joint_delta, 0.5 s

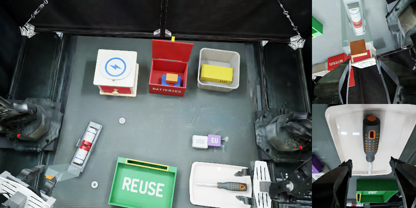R joints 60 -12 53 -27 42 -99, -190 -281 69, 1 34 -94, -100 3 1, 61. L joints -69 -4 19 23 104 46, -174 304 215, 57 -19 -80, 42 90 9, 40. Camera -182 12 923, 30 0 -95, 4 -100 1

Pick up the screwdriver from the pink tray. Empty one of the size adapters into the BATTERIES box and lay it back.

R500500500500500500501 L709334608388346726501
